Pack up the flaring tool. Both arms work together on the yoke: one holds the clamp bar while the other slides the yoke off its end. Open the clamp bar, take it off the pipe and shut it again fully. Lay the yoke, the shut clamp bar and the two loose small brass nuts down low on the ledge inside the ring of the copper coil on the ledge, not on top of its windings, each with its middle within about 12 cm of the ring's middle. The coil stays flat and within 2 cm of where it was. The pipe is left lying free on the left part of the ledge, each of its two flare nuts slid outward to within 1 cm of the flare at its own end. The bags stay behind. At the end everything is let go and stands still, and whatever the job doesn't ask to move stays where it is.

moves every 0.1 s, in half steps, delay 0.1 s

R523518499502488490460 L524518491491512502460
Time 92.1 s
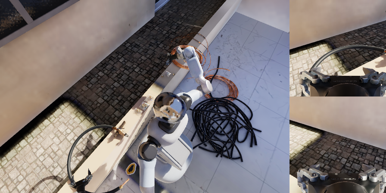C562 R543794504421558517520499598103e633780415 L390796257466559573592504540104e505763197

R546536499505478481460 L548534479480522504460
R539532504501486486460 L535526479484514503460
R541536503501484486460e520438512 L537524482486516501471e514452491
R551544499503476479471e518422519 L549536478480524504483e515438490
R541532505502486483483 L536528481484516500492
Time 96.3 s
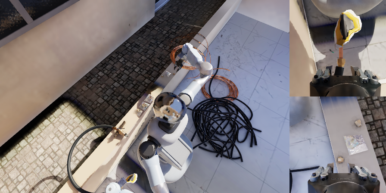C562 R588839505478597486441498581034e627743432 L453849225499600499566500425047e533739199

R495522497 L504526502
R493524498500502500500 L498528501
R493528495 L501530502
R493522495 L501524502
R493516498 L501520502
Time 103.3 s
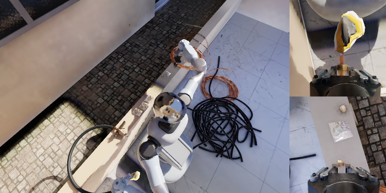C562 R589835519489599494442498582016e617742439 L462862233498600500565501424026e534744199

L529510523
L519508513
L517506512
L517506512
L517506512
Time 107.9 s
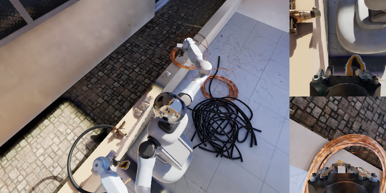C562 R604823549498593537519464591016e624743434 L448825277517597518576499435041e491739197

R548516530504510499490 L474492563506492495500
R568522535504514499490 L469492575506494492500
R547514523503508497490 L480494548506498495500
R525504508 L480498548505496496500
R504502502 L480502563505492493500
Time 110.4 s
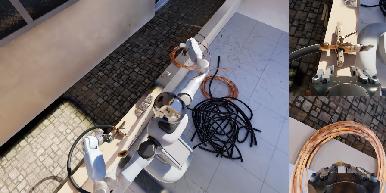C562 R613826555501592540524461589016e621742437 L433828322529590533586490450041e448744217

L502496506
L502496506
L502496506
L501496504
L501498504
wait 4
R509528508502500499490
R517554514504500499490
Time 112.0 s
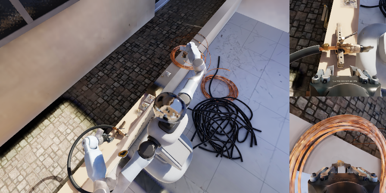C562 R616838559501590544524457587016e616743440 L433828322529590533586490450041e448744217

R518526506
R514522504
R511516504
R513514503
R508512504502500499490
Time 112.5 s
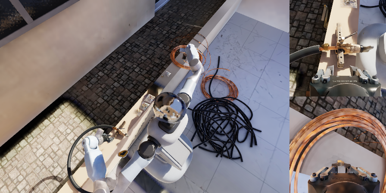C562 R619844560502589545524456587016e611745443 L433828322529590533586490450041e448744217

R508514504
R507514502
R507508502
R506502501
Re500490500
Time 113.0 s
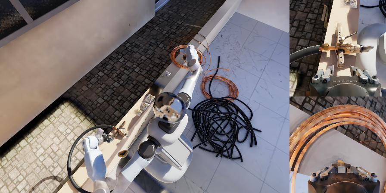C562 R620847561502589545523455586016e609747444 L433828322529590533586490450041e448744217

Re500490500
hold
R496498501
hold
hold
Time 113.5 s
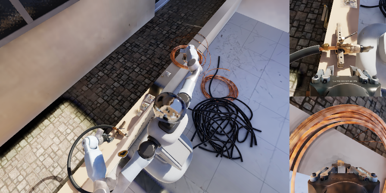C562 R620847561503589545523455586016e609746444 L433828322529590533586490450041e448744217

hold
R500500500503500500515
R500500500503500500515
R500502497500500500513
hold
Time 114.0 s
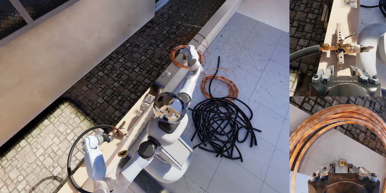C562 R620847561502589546523455586029e610746444 L433828322529590533586490450041e448744217

hold
hold
hold
R496454485
R490408472
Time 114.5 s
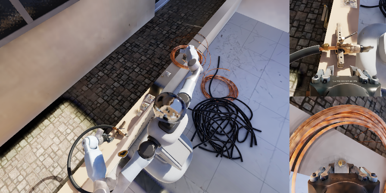C562 R621844559506589545521455586029e612745442 L433828322529590533586490450041e448744217

R455386486502500509500
R420386504502496509500
R438426512504496507500
R474474506502500506500
hold
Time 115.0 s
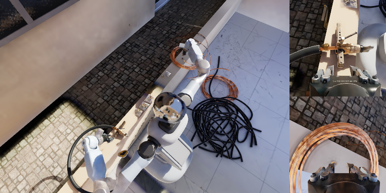C562 R613824558503589546523454586029e623742436 L433828322529590533586490450041e448744217

hold
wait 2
R472504494498490501500e497498503
R405514472491468502500e492496506
R325524432480438501500e485490510
R272526387472412497500e479484515
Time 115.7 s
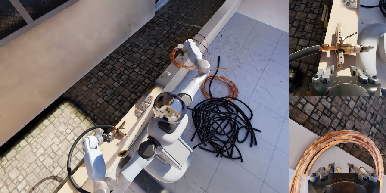C562 R597827551493592539504461592029e622741436 L433828322529590533586490450041e448744217

R271524344468396493500e477480516
R311520311467392485500e480476511
R365512305469396481500e484474508
R418504324475406479500e487474506
R462500368482426481500e490478503
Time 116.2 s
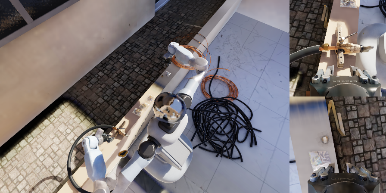C562 R556831507488599500424491564029e618737439 L433828322529590533586490450041e448744217

R485498419490456488500e494486502
R495498468496484495500e498494501
R498500491
hold
hold
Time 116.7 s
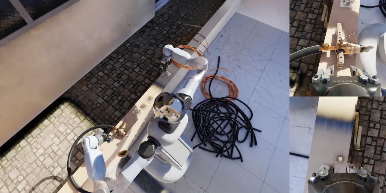C562 R554831497494600493413498549029e616734439 L433828322529590533586490450041e448744217

hold
R499528498
R496548498
R503556495
R505532496
R503526497
R500526500
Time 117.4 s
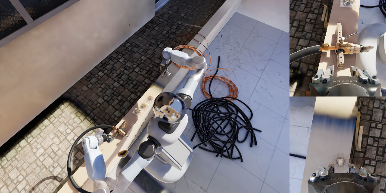C562 R553840497493600493413497548029e614733441 L433828322529590533586490450041e448744217

R503528497
R503524497
R502520499
R502518499
R502516499
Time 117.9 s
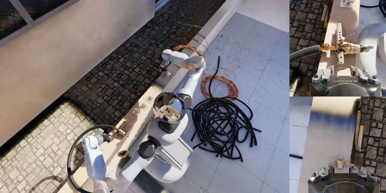C562 R553846496494600493413498548029e611732442 L433828322529590533586490450041e448744217

R502516499
R503514500
R503510500
R503504500
hold
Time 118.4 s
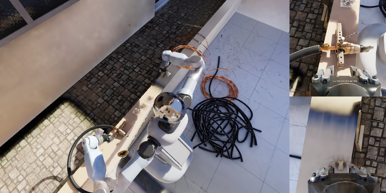C562 R553848496494600493413498548029e610732442 L433828322529590533586490450041e448744217

hold
R500502500500500500470
R500502500500500500470
R500500500500500500480
R500500500500500500482
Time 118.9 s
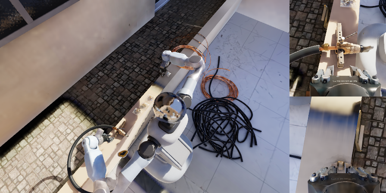C562 R553848496494600493413498548018e611732442 L433828322529590533586490450041e448744217

R500500500500500500482
R500500500500500500482
R501456502
R501410502
R491384508
R488382507
R489430506
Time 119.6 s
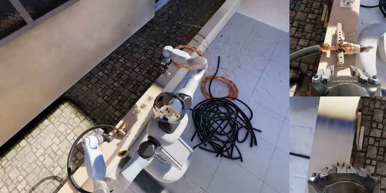C562 R555829496495600492413500548018e616734439 L433828322529590533586490450041e448744217

R491476505
hold
hold
R499502511501508502490e498500501
R499508550505532509490e497504503
R511514608511562520490e495510504
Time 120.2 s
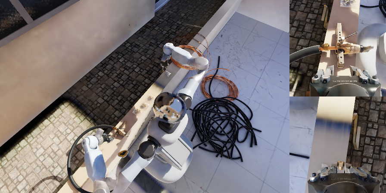C562 R553826499492600494415496553018e617735439 L433828322529590533586490450041e448744217

R545516665519586523490e494514505
R599514706528602521490e495518504
R662506719533608515490e497520503
R716496700536606506490e500520503
R741486664536596499490e501518502
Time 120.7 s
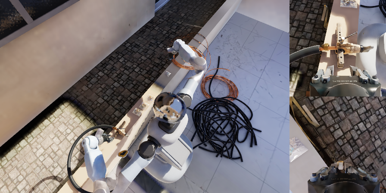C562 R580828549485593535491464593018e616738440 L433828322529590533586490450041e448744217

R720480609527576496490e500516500
R646482558517546496490e500510500
R562490522507518496490e500504500
R514496504
R497498503
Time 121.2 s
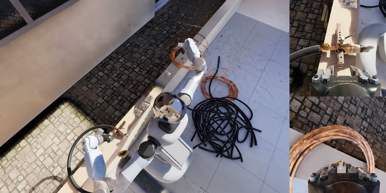C562 R611825564504587549523451584018e616741440 L433828322529590533586490450041e448744217

hold
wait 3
R504530502
R508558504
R520568499
R520544499
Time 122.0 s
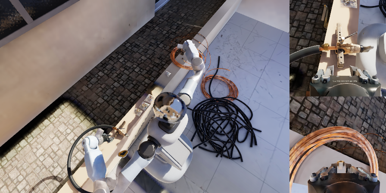C562 R610834565502587549523451584018e613742442 L433828322529590533586490450041e448744217

R517534499
R508534501
R510534500
R510528500
R511522501
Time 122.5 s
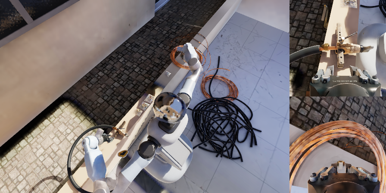C562 R612841565503587549523451584018e609744444 L433828322529590533586490450041e448744217

R508518501
R507516499
R507514499
R506514501
R504512502
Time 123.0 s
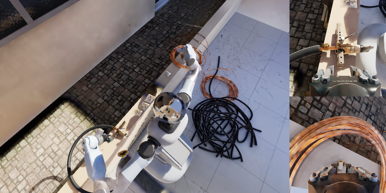C562 R613846565503587549523452584018e606746445 L433828322529590533586490450041e448744217

R503508500
hold
Re493494504
Re493494504
hold
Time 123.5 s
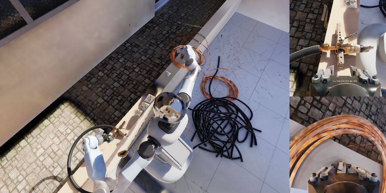C562 R614847565504587549523451584018e605746446 L433828322529590533586490450041e448744217

hold
hold
hold
hold
R498498501500500500514
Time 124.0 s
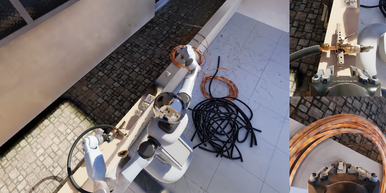C562 R614847565504587549523451584018e605746446 L433828322529590533586490450041e448744217

R498500501500500500512
R498500501500500500510
hold
hold
hold
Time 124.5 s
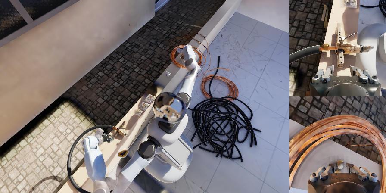C562 R614846565504587549523451584029e606746445 L433828322529590533586490450041e448744217

hold
R493456482
R485410469
R452388483502500509500
R424390503500498510500
R442428511502498509500
R479472507
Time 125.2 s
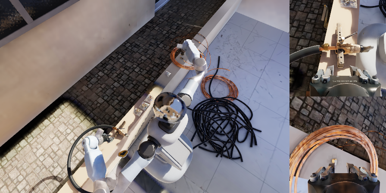C562 R607824563504587549523452584029e618740439 L433828322529590533586490450041e448744217

hold
hold
hold
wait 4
R488498502501498502500e500500500
R459496507504494505500e495498504
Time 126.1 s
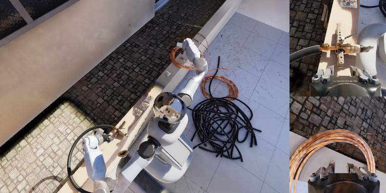C562 R607824562503587549523452584029e618740439 L433828322529590533586490450041e448744217

R416490515508490509500e488496507
R370482519509484514500e480492511
R325474517511480520500e474490516
R290468509513476525500e470490517
R261464492513474528500e466490518
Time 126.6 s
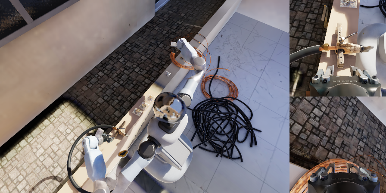C562 R572818566483581556520447583029e613738441 L433828322529590533586490450041e448744217

R236456472512472534500e460488520
R216452444508472538500e455488521
R208448416505472540500e451490522
R204446386502472543500e445490522
R213448353494474543500e444490520
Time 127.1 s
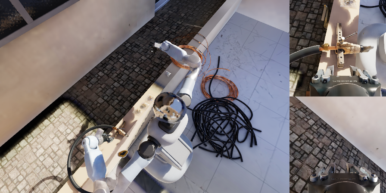C562 R509805555448566555521448583029e604735446 L433828322529590533586490450041e448744217

R227450323489478543500e440492521
R245454298482480541500e437494518
R273466275474482537500e434498518
R305476259469484531500e432500515
R339490244465486524500e432500512
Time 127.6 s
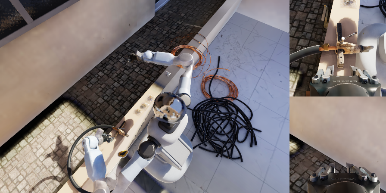C562 R441792503418546534524474593029e587734450 L433828322529590533586490450041e448744217

R372504238461488516500e432502509
R407518232457490507500e431506508
R439532231455492498500e431510505
R472540233457492492500e433510503
R505552239460490483500e435512499
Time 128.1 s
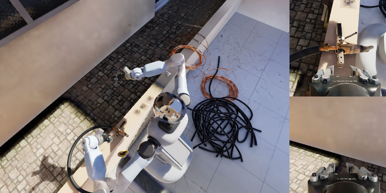C562 R420795445414549514521509597029e571735452 L433828322529590533586490450041e448744217

R537556252465488477500e439512498
R563558265470488473500e442514496
R583556284475488469500e444514495
R602554302478486467500e448514494
R610544329482486468500e455514493
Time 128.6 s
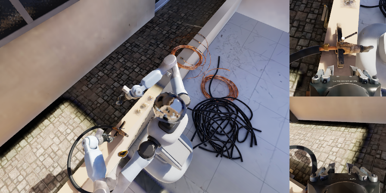C562 R436810383430571490519532593029e555738451 L433828322529590533586490450041e448744217

R614540355487486469500e460514492
R610534379493486472500e462514492
R600526405494488477500e468512493
R585520427496490480500e478510495
R563514451499492486500e483508496
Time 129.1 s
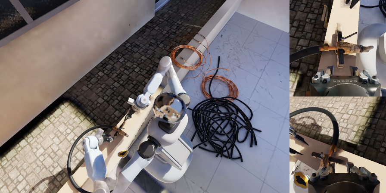C562 R462818355450584478518535592029e547740450 L433828322529590533586490450041e448744217

R537508469499494493500e490504498
R517504489e497502500
R506502498
R503502500
R502502499
